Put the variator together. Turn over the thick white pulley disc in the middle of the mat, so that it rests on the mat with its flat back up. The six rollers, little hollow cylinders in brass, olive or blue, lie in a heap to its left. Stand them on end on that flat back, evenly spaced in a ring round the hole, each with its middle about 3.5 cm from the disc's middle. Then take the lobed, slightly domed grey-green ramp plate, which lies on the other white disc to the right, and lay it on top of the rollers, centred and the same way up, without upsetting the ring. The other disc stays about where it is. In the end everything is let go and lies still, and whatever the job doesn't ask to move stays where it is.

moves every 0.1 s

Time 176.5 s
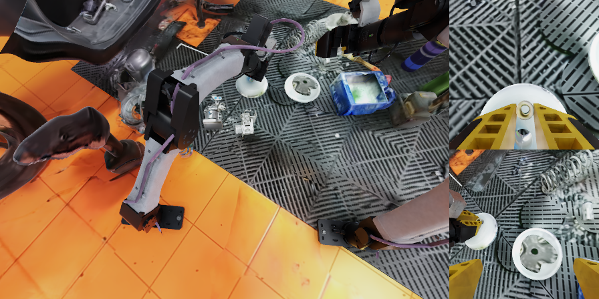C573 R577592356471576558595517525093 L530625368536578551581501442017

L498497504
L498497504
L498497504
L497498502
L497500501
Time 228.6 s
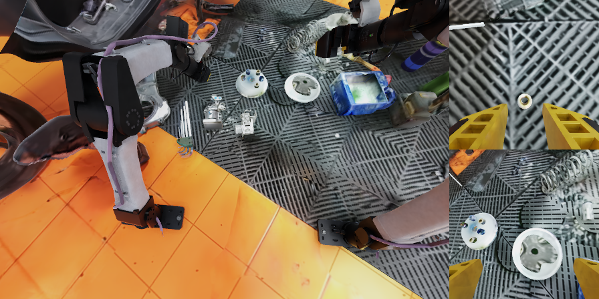C573 R577592356471576558595517525094 L475632373532584545582500442036

L500497500
L500497500
L500497500
L500498500
L500497500
L500497500
L501507502
L502517503
L502520504
L503522504
L503521503
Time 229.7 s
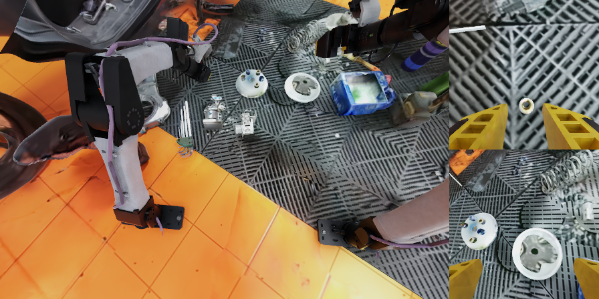C573 R577592356471576558595517525094 L475633374532582547582501442036

L502519501
L502516500
L501514500
L501514500
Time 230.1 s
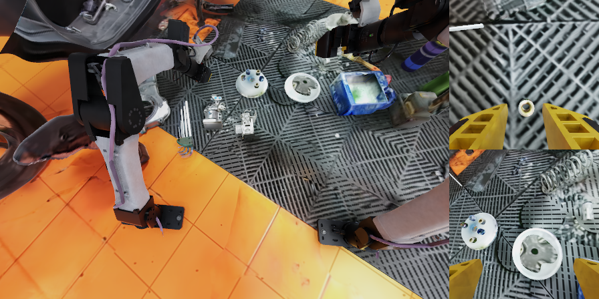C573 R577592356471576558595517525094 L475634374532582547582501442036

L501514500
L501513499
L501508500
hold
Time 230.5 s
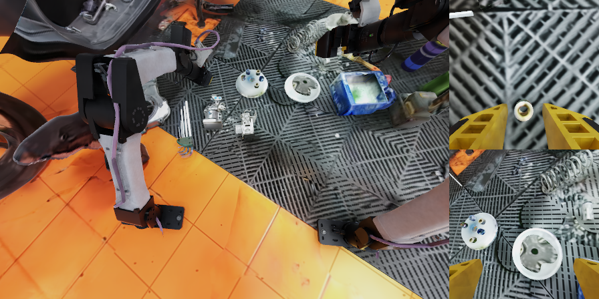C573 R577592356471576558595517525094 L475638374532584544581499442036

L500497502
L499497502
L499497502
L499497502
L499497502
L499497502
L499497502
L499497502
L499498501
hold
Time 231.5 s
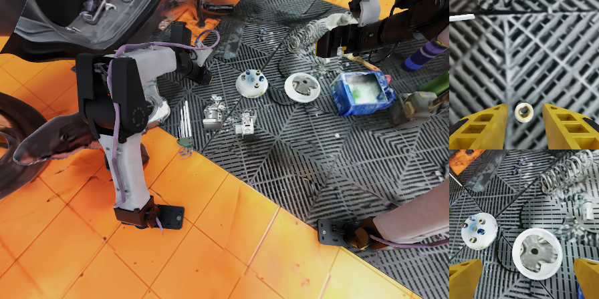C573 R577592356471576558595517525094 L476638374532583545581500442036

hold
hold
L499499500500500500476
L499499500500500500476
L499499500500500500486
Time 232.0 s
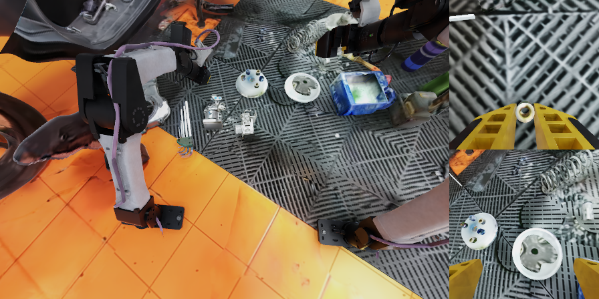C573 R577592356471576558595517525094 L475638374532583545581500442017

L499500500500500500495
L500500500500500500495
L500500500500500500495
L501481499500500500505
L502463499
L506446497
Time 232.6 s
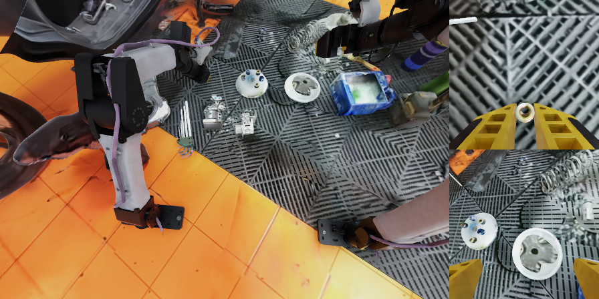C573 R577592356471576558595517525094 L476635375532584544582499442017

L509433495
L529440484
L549453474
L564472465
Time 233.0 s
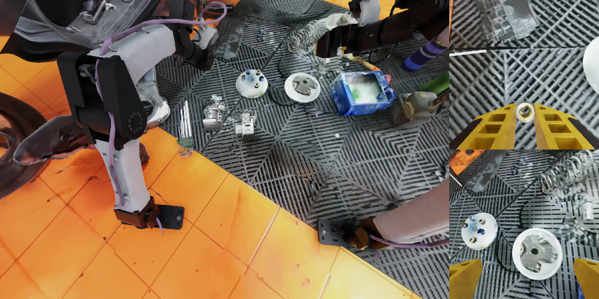C573 R577592356471576558595517525094 L485619373533582547581501442017

L569484462
L563490463497497501500
L556489465498495501500
L549496470499494501500
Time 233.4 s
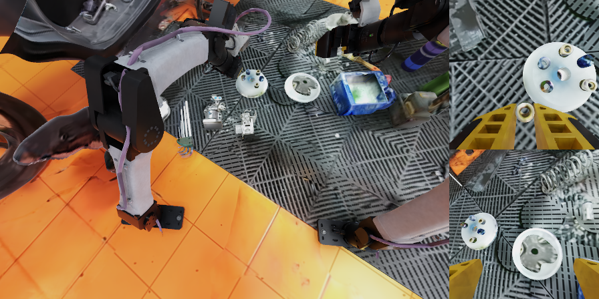C573 R577592356471576558595517525094 L508618361533584544580500439017

L546502474500495500500
L530510483501495500500
L515517492501495500500
L502524498500496500500
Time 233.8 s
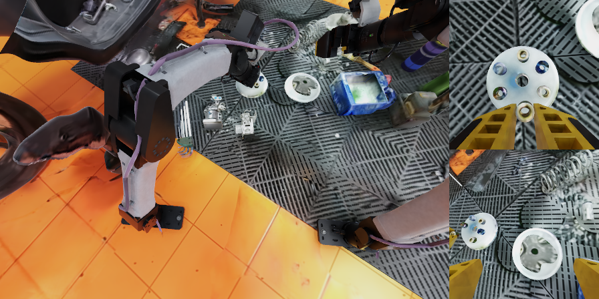C573 R577592356471576558595517525094 L520619355533583544580500440017

L496526501500496501500
L496521502
L497517502
L497514501
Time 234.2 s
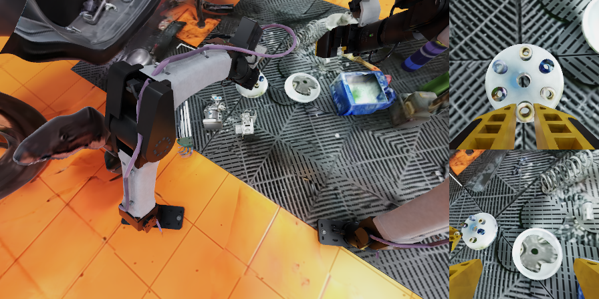C573 R577592356471576558595517525094 L520622355533583546581500442017

L497514500
L497514499
L496515498
L496514498
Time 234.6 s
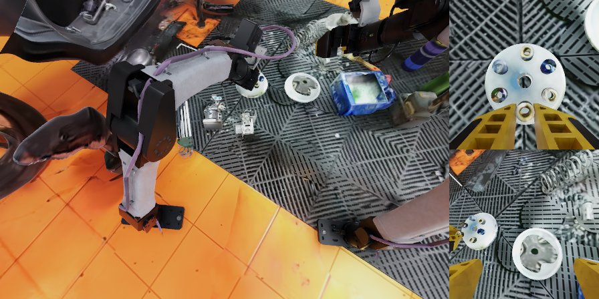C573 R577592356471576558595517525094 L520623355532583546582500442017

L497510498
L499503500
hold
L500497501
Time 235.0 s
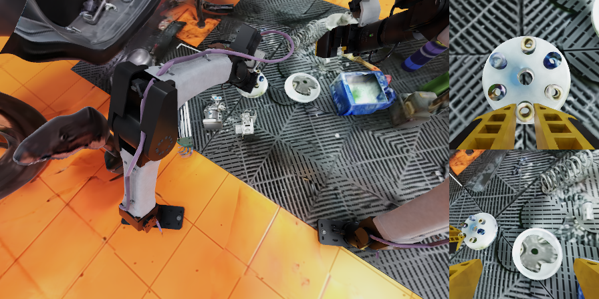C573 R577592356471576558595517525094 L519626355531584545582500443017

L500498501
L500498500
L500498500
L501498500
L501498500
hold
L500498500
L500498500
R498510498504508498500 L501502500
R495519497509517495500 L502505499
R493525496512524492500 L502505499
R493514503518528491500 L502506499
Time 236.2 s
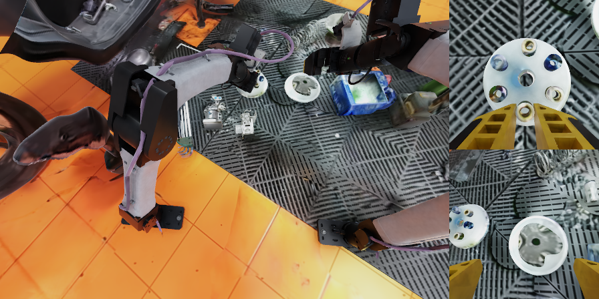C573 R573605351482578559598511515094 L519625355532583546582500443017

R499503511524531491500 L500506499499500500514
R505501513526534491500 L500506499499500500511
R507502512526536491500 L497491494499500500507
R507502510526536491500 L495476489
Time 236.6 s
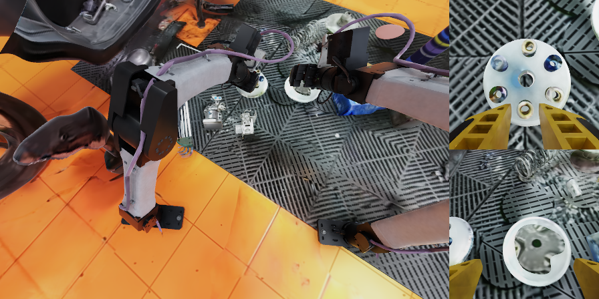C573 R570611350508568573600499491094 L519626355531583546582500443028

R507507508525536491500 L490462484500502500500
R508518505522537491500 L485447480501504499500
R510527501520537490500 L480452481505510496520
R510528497519537490500 L477466483508516493520
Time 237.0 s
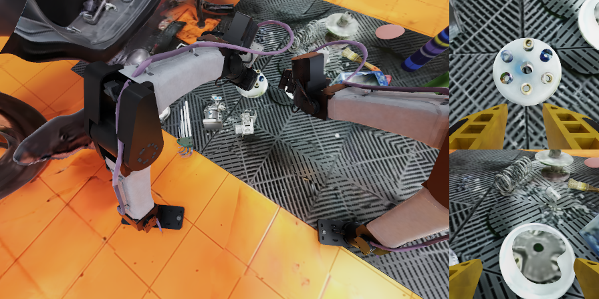C573 R568618351536552578592493462094 L515616350534582546580500440042

R514524499516530492500 L474488484509521492528
R516519504514523495500 L478497488510524491517
R516504507512516497500 L485492487510521492511
R512496506510511498500 L491481486511517492500
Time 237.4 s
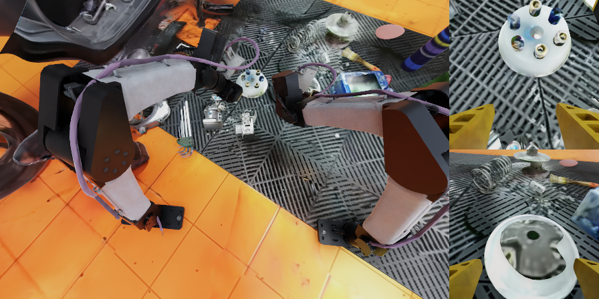C573 R569626351551543574584491447094 L502622345542581541572498430065

R509492504508508499500 L500472491511513493500
R508494504506506499500 L508471496510510494500
R507497503504505499500 L510476500507507495500
R507498502503505498500 L507483499505505496500
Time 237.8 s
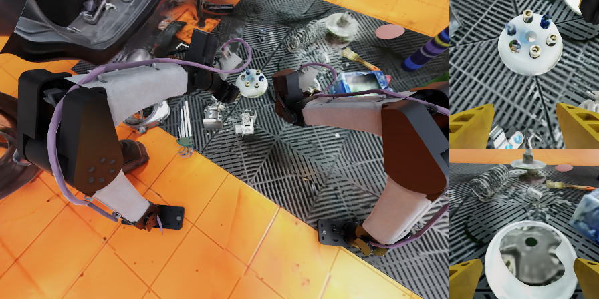C573 R570624352554539575583494444094 L502618344548577543567499426065

R506500501502504498500 L506485498504505497500
R505502500 L505485498504504497500
R503503500 L504486498503504498500
R501502500 L503489498502502498500
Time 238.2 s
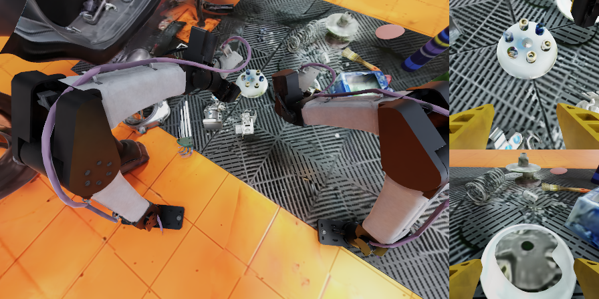C573 R571624352557537574581493441094 L503615344551575543565500424065

L502495499
hold
hold
hold
L500502500
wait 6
R501505502
R503509504
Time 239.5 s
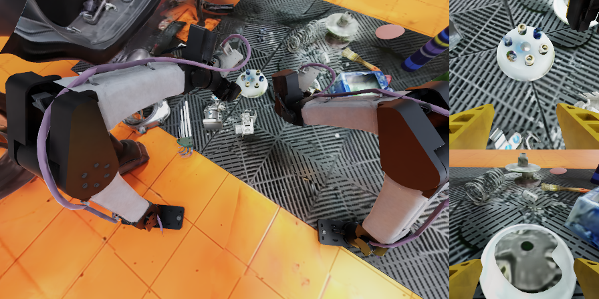C573 R571624352557537574581493441094 L503614344552574543564500423065

R505513506
R507515507
R505515508
R503515508
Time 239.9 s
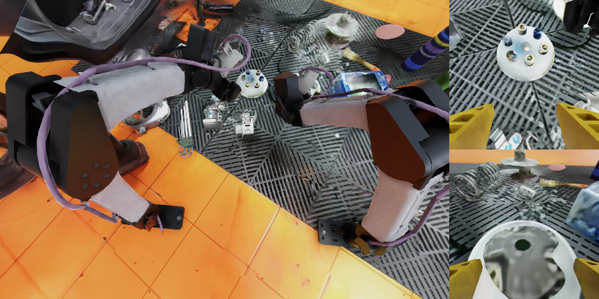C573 R574629353558537572580493440094 L503614344552574543564500423065

R502509510501498502500
R503503512501498502500
R506500514
R507500514
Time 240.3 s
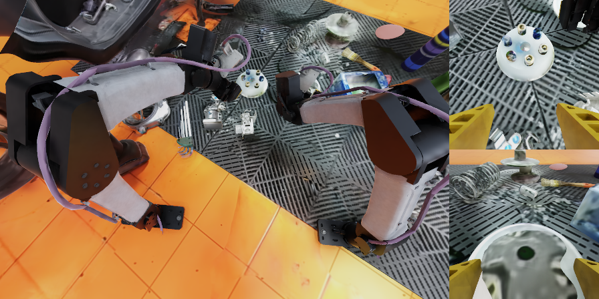C573 R576630357558536573579495439094 L503614344552574543564500423065

R504501510
R501502505498497500500
R498503502498497500500
R498503501498497500500
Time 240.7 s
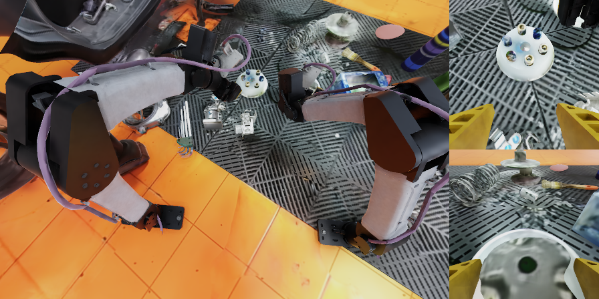C573 R577630358558537573580495440094 L503614344552574543564500423065

R498503501
R498503501
R499502501
hold
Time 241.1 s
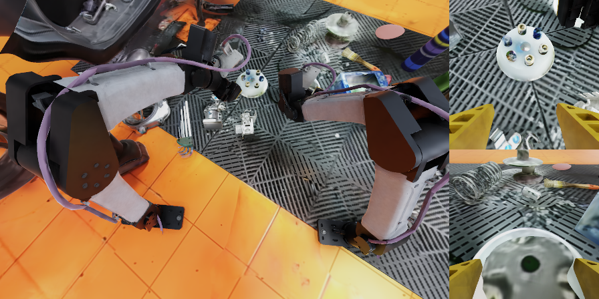C573 R576630359556538574581494441094 L503614344552574543564500423065

hold
hold
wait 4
R500502500
R501504500
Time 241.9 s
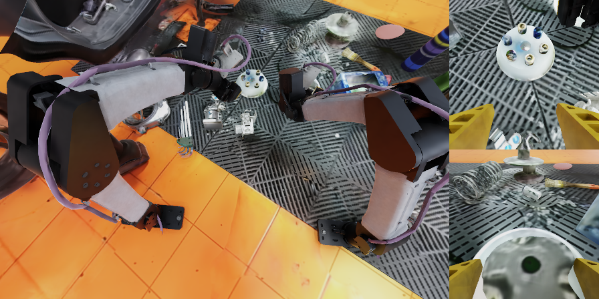C573 R576631359556538574581494442094 L503614344551574543564500423065

R501504500
R501504500
R501503499
R501503499
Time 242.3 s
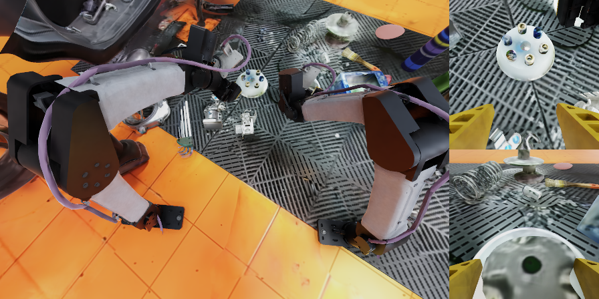C573 R576631359556537574581495442094 L503614344551574543564500423065

R501503499
R501503499
R501503499
R500503499
R500502499
R501502499
R501502499
R500502499
R501502499
R501502499499500500487
R500502499499500500487
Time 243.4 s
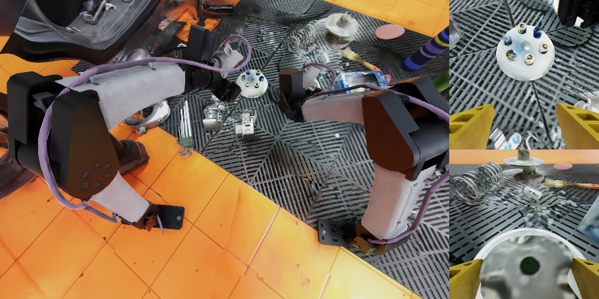C573 R576631359556537574581495442089 L503615344551574543564500423065

R500502499499500500492
R500503498499500500494
R500503498499500500494
R500503498499500500495
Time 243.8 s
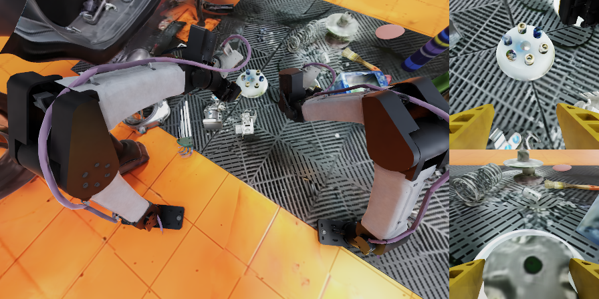C573 R576630359556536574581495441084 L503615344551574543564500423065

R500504498
R500504498
R500504498
R500490498499499500507
R500476498
R499455499499491500500
R499435500499483500500
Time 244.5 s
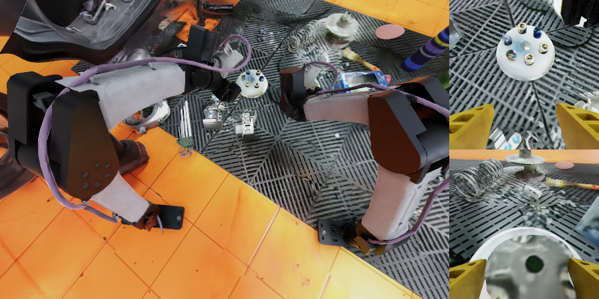C573 R576630358553541574583491445082 L503614344551574543564500423065

R499436502503485501500
R497441508507491502500
R494457509508495501500
R500500500500500500500
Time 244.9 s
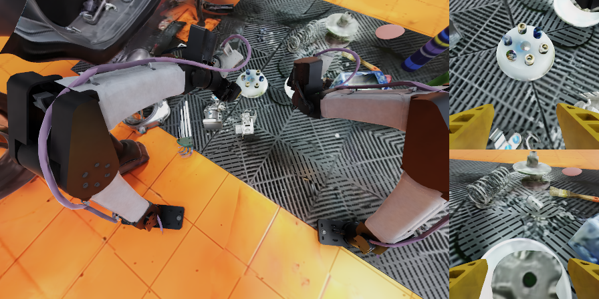C573 R578621358547543577587491452082 L503614344551574543564500423065

R500500500500500500500
R500497501
R499492503503500500500
R498487504505500501500
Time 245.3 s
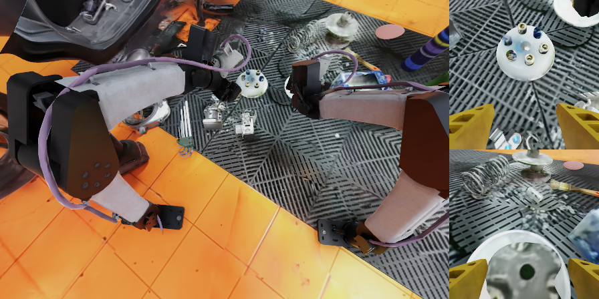C573 R578625356547547575588488453082 L503614344551574543564500423065

R498485505506500501500
R498485505506500501500
R499486505506500501500
R499487504505500501500
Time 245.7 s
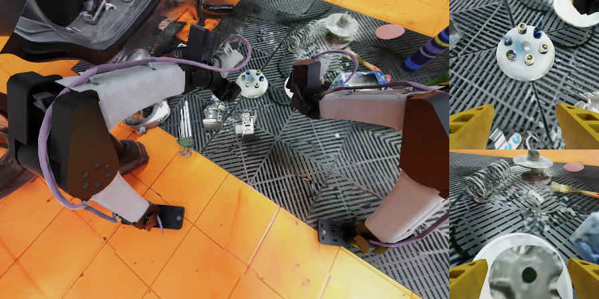C573 R578623357546545577588490453082 L503614344551574543564500423065

R500490502503501500500
R500492501
R501493500
R501493500
R501493501
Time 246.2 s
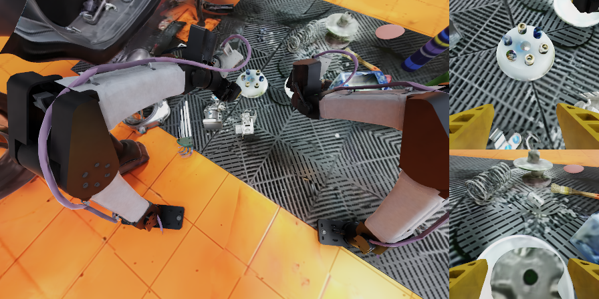C573 R578623358546544577588491453082 L503614344551574543564500423065

R499498494506503501514
R497504487510505502507
R495510483512505503507
R493513483512505504500
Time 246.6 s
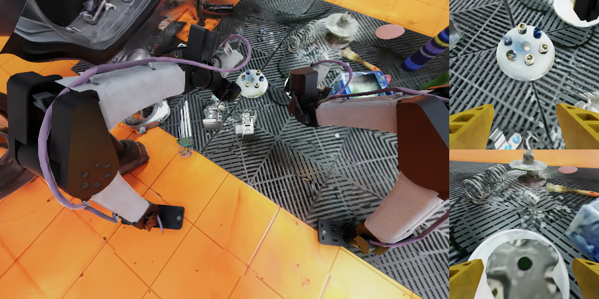C573 R577625353549539578586494450092 L503614344551574543564500423065

R494512491510504504500
R497515495507504503500
R499517498504503502500
R500521497
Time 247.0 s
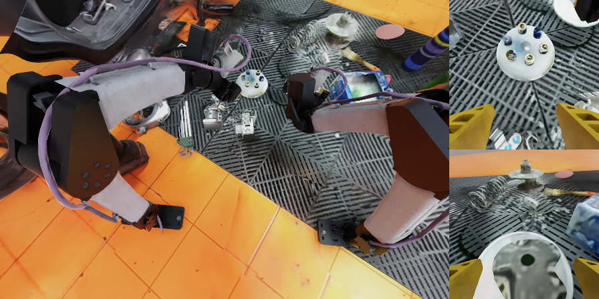C573 R576624352550533580585501447093 L503614344551574543564500423065

R500521496
R499519496
R499519496
R499518496497499499500
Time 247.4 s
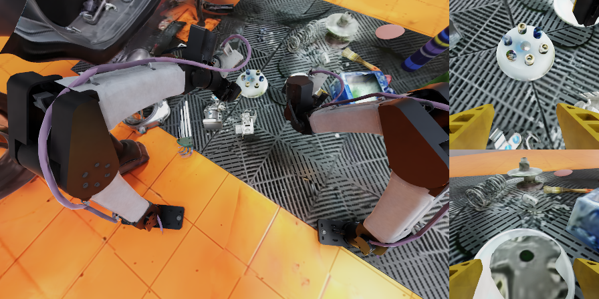C573 R576627352551533580584501446093 L503614344551574543564500423065

R499512497
R500504499
R499499501
R499498501
